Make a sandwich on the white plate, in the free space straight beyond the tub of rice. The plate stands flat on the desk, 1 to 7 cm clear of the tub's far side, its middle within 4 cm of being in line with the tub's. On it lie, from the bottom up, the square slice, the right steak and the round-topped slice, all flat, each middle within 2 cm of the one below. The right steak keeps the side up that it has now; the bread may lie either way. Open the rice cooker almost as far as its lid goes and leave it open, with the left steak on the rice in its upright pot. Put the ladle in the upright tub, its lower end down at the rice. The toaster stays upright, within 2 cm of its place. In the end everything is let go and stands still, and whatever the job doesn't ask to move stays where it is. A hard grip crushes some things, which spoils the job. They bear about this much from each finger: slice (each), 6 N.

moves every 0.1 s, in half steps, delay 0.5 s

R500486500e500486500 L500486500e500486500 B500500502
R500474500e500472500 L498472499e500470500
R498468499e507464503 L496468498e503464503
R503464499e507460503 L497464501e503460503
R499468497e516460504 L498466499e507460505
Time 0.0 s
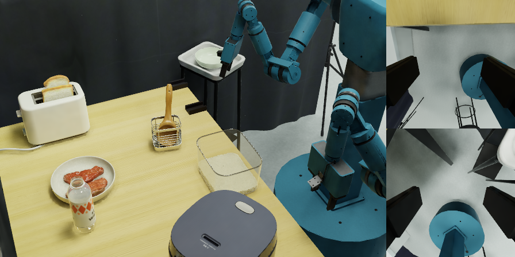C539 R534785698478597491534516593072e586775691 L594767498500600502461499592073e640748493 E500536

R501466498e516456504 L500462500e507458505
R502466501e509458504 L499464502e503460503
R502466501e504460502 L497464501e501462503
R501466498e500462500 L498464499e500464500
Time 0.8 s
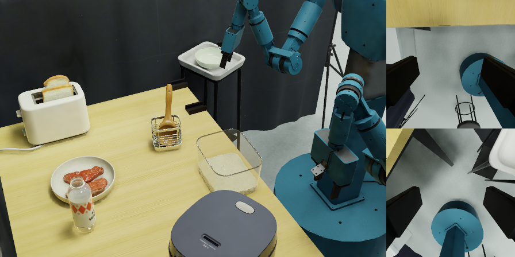C539 R534773698478597491534517593072e586763691 L595754498500600501462499592072e640737493 E500536

R501466498e509458504 L500464500e505460504
R501466498e504460502 L500464500e502462501
R500466500e500462500 L497466501e500464500
R498468499e507462503 L496468498e503464503
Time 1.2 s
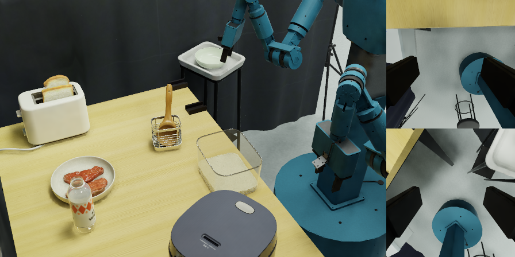C539 R534765698478597491534517593072e585756690 L595746498500600502462498592073e640729492 E500536

R503464499e507460503 L498462499e503460503
R503464499e502462501 L499464502e500462500
R498468499e510462502 L498466499e505462504
R500466500e510458502 L498464499e503460503
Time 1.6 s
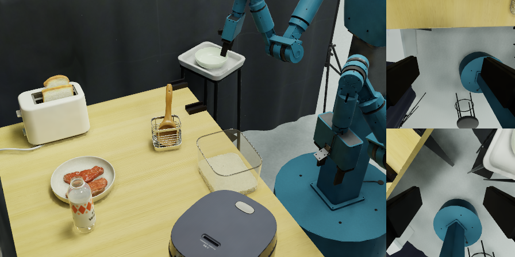C539 R534759698478597491534517593072e585750690 L595740498500600502462499592073e640723492 E500536

R503466499e504460502 L497464501e501462503
R499468497e511460505 L498466499e505462504
R500464500e511458505 L499464502e505460504
R502466501e506460502 L499464502e503462503
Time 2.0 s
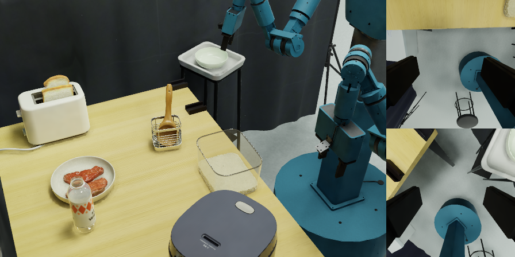C539 R534752698478597491534517593072e585743690 L595733498500600501462499592073e639716492 E500536

R498468499e516460504 L498466499e505462504
R501464498e513456505 L498464499e505458504
R503466499e507460503 L498464499e503460503
R502466501e504462502 L497464501e502462501
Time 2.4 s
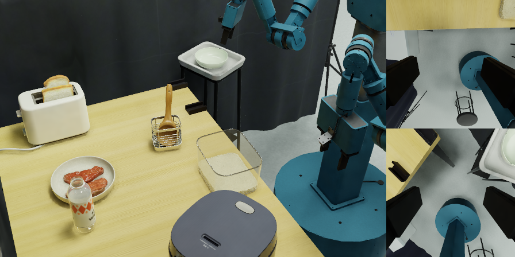C539 R534744698478597491534516593072e585735690 L595725498500600502462498592072e640708492 E500536

R498478499e509472504 L498478499e505474504
R501490498e510484502 L500490500e505486504
Re512494503 Le505494504
Re511494505 Le505494504
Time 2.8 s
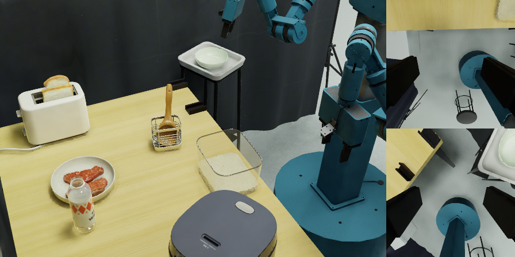C539 R534738698478597491534517593072e585729690 L595719498500600501462499592073e640702492 E500536

Re511494505 Le505496504
Re512494503 Le503494503
Re512494503
Re511494505
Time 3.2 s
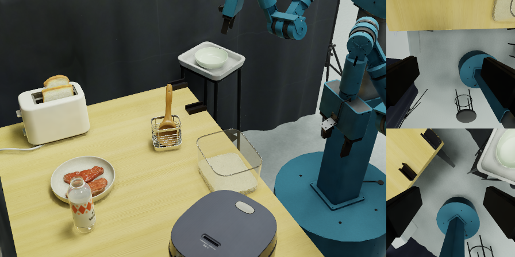C539 R534734698478597491534517593072e584725690 L595716498500600502461499592073e639698492 E500536

Re511494505
Re512494503
Re512494503
B504499502
B509497504
B514495506
B517494507
B518493507
B518493508
B518493508
B518493508
B518493508
B518493508
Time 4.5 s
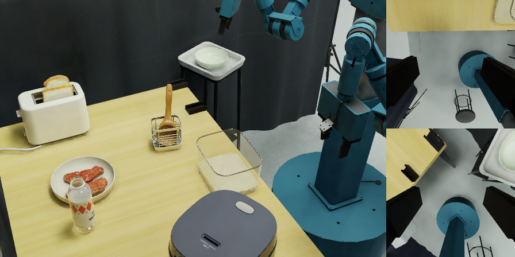C539 R529734696478597490533517593072e580725689 L593716496500600502460499592073e637698492 E500536

B518493507
B518493508
B518493508
B518493508
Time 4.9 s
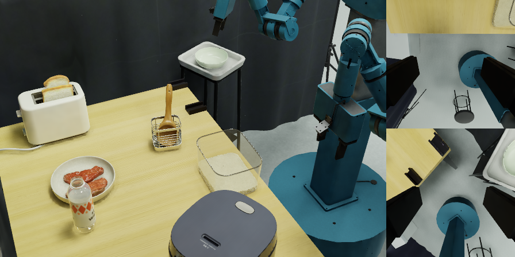C539 R523734693478597490531517594072e575725687 L590716495500600502459499591073e635698491 E500536

B518493508
B518493508
B517493508
B517493508
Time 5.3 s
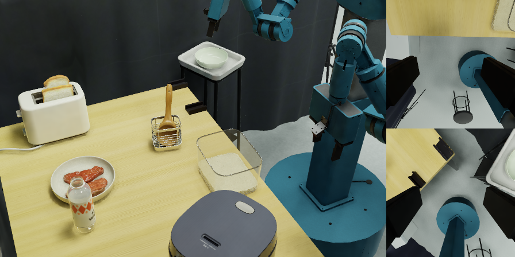C539 R518734691478597490530517594072e570725686 L587716494500600502458499591073e632698490 E500536

B517493507
B518493507
B518493508
B518493508
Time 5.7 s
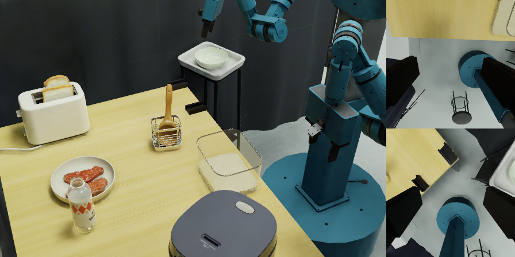C539 R513734689478597489528517594072e564725684 L584716492500600502456499590073e630698490 E500536

B518493508
B518493508
B518493508
B518493508
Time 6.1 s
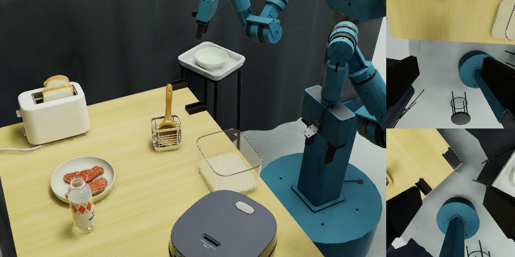C539 R506734686478597489527517595072e558725682 L581716491500600502455499589073e627698489 E500536

B518493508
B518493508
B518493508
B518493507
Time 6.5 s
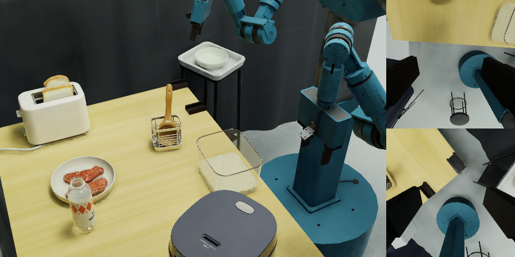C539 R501734683478597489526517595072e552725680 L579716489500600502453499589073e624698488 E500536

B518493508
B518493508
B517493508
B517493508
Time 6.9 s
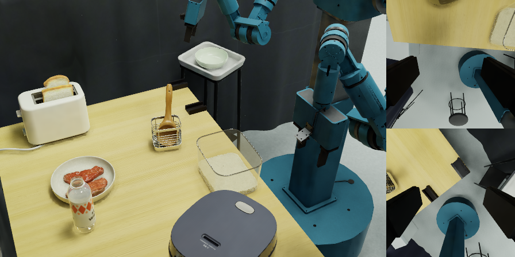C539 R496734681479597489524517596072e547725678 L576716488500600502452499588073e621698487 E500536

B517493507
B518493507
B518493508
B518493508
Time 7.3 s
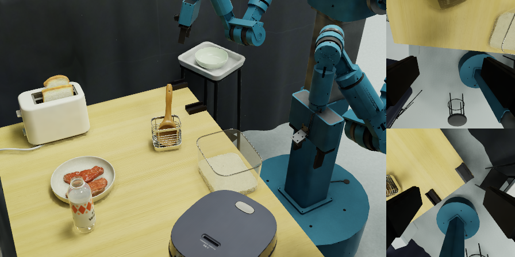C539 R490734678479597488523517596072e542725676 L574716486500600502451499587073e619698486 E500536

B518493508
B518493508
B518493508
B518493508
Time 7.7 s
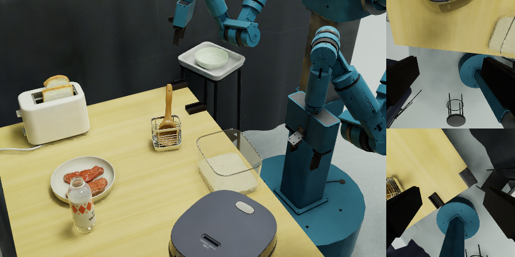C539 R485734675479597488521517596072e536725674 L571716485500600502450499586073e616698485 E500536

B518493508
B518493508
B517493508
B517493508
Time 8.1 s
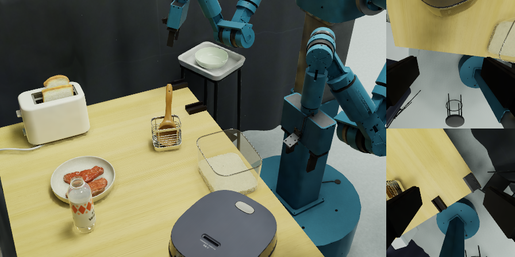C539 R479734672479597488520517597072e531725672 L568716483500600502449499586073e613698484 E500536

B517493508
B518493508
B518493507
B518493507
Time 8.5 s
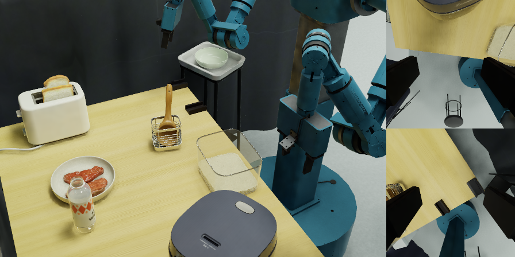C539 R473734669479597487518517597072e525725670 L565716481500600502447499585073e610698483 E500536

B518493508
B518493508
B518493508
B518493508
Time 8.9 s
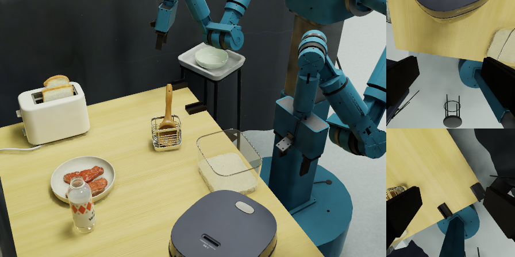C539 R469734666479597487517517597072e520725668 L563716480500600502446499584073e608698482 E500536

B517493508
B517493508
B517493508
B518493508
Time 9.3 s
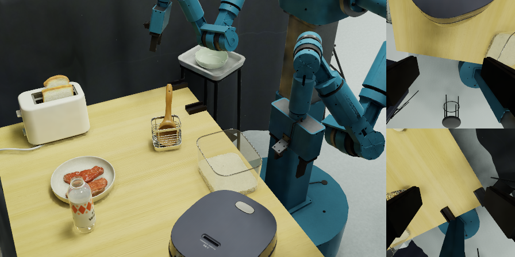C539 R463734663480597487516517597072e515725665 L561716478500600502445499583073e606698481 E500536

B518493508
B518493507
B518493507
B517493507
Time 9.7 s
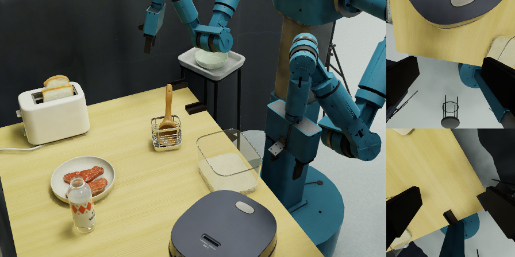C539 R458734660480597486514517598072e509725663 L558716476500600502444499583073e603698480 E500536

B517493508
B517493508
B518493508
B518492508
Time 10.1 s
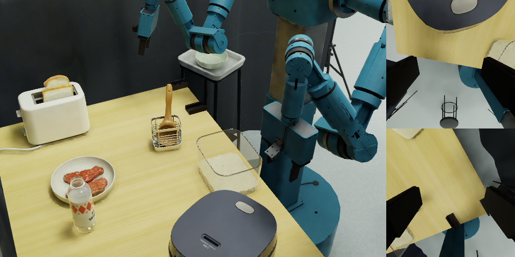C539 R452734656480597486513517598072e504725660 L555716474500600502442499582073e600698479 E500536

B518492508
B518492508
B518493508
B518493508
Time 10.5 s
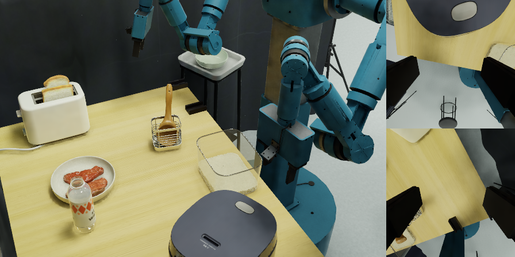C539 R448734653480597486511517598072e499725657 L553716472500600502441499581073e598698478 E500536

B517493508
B517493508
B517493508
B518493508
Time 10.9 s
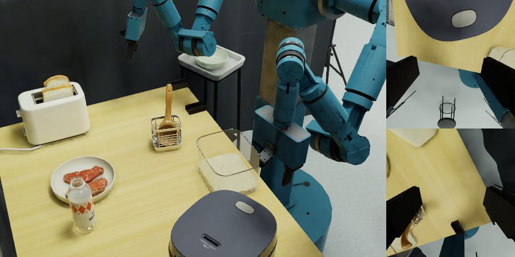C539 R442734650480597485510517598072e494725655 L550716471500600502440499580073e595698476 E500536

B518493507
B518493507
B518493508
B517493508
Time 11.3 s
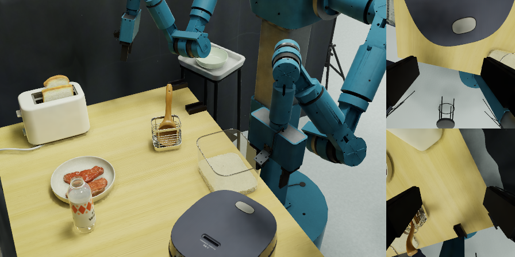C539 R437734646481597485508517598072e489725652 L548716469500600502439499579073e593698475 E500536

B513494506
B508496504
hold
hold
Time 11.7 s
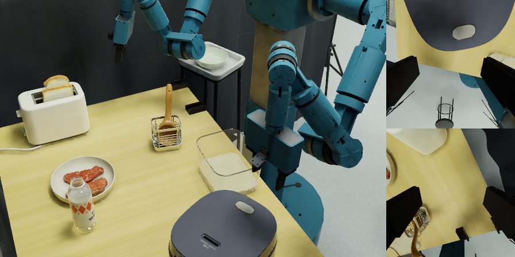C539 R432734642481597485507517598072e484725649 L546716467500600502438499578073e590698474 E500536

hold
hold
hold
E487586
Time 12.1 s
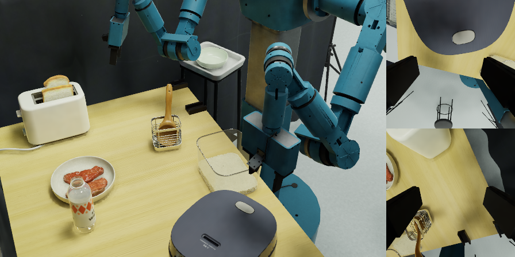C539 R429734640481597485506517598072e480725647 L544716465500600502437499577073e588698473 E500536

E487586
E495541
E499507
hold
hold
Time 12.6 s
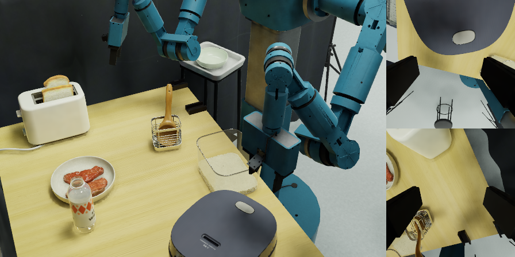C539 R428734639481597485506517598072e480725647 L544716465500600502437499577073e588698473 E499540

R499502494501508498500 L494510501498496503500
R497506488500518497500 L488518503495492504500
R495514469500536493500 L478534506491488506500e524516498
R493522455501552488500e518490479 L470548507488484509500e530524500
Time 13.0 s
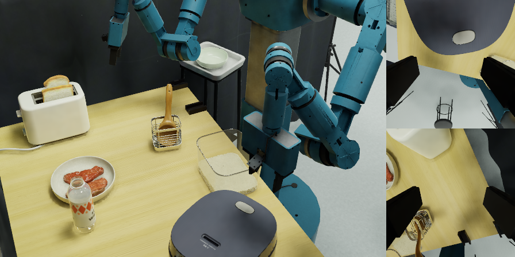C539 R428734639481597485506517598072e480725646 L544716465500600502437499577073e589699473 E497553

R492526447502560487500e515488476 L472552507488484509500
R489528444502566487500 L471552509488484509500
R491528441501568486500 L478540509492488507500
R492526440502568484500 L487526508495492504500
R491526441504568485500 L493512502496496502500
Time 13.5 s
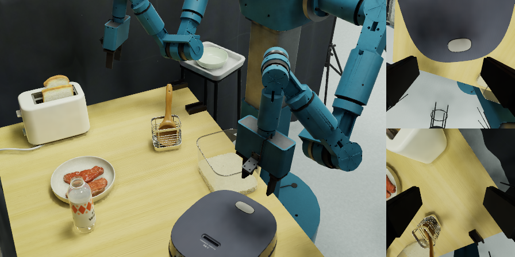C539 R427737635483598489529516594072e482724643 L539721466495600496431499572073e591702474 E497553

R488526442502568487500
R488526442502566487500
R490526443502568487500
R490526443496568489500
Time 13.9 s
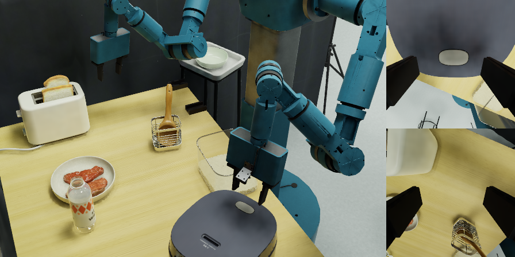C539 R425743623489599498574510567072e484720636 L535731467490599487423501564073e594708477 E497553

R488524442490566493500
R490526440489566494466
R488526442488568496466
R487526443487568498478
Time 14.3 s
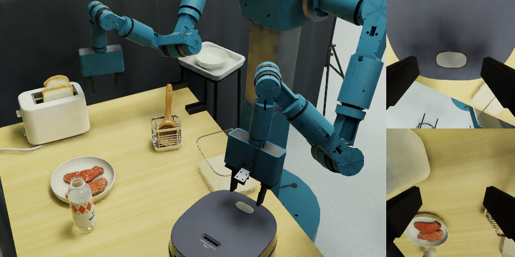C539 R422749610500600502598500518072e480715632 L534731467490599486422501563073e595709478 E497553

R488526442487568498493
R490528443488566496500
R488528442488566496500
R487528443487568498500
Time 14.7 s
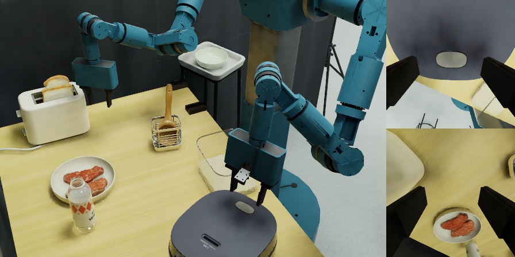C539 R419756595504600491591493459045e478712630 L534732467490599486422501563073e595709478 E497553

R489528444487568498500
R492532454490552497500
R493534465492538497500
R495534476497520498500
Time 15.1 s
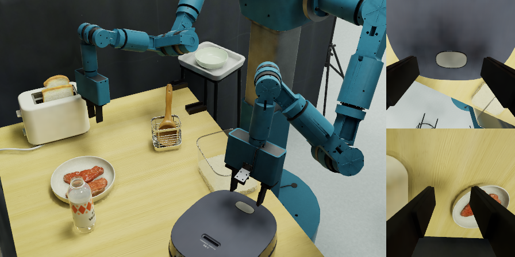C539 R416762582498598480557484419040e479714631 L534731467490599486422501563073e595709478 E497553

R498534489
R498518496e484508518
Re485506516
R498500503
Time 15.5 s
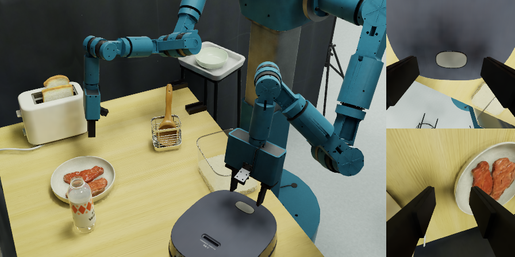C539 R414767572490596474521476405039e480715633 L534731467490599486422501563073e595709478 E497553

hold
hold
hold
R491508496 L500506500498500503460
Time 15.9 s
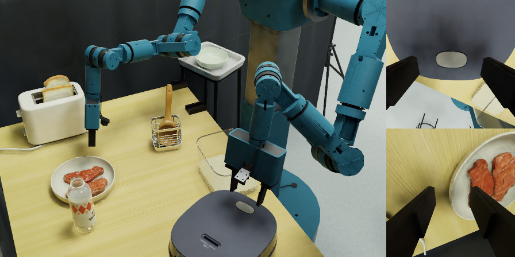C539 R414773568491596473517475405039e479716634 L534732467490599486422501563073e595709478 E497553

R482518491 L498514499495500504460
R466534485500498500495 L498520499495502504460
R455546479500498500495e441476509 L498520499494502505460
R464544485502500501495e448478509 L498520499494502505471
R477542491 L498522499495502504486
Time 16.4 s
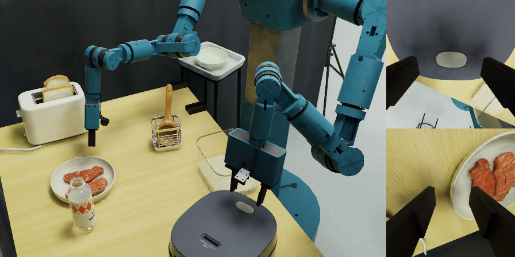C539 R414773568490596473517475405039e478716635 L534732467489598486422500563066e595709478 E497553

R489536492 L500520497495502504500
R498530493 L498518499495502504500
R500514497500500500467 L500510500e506514512
R500502500500500500467 Le500508510
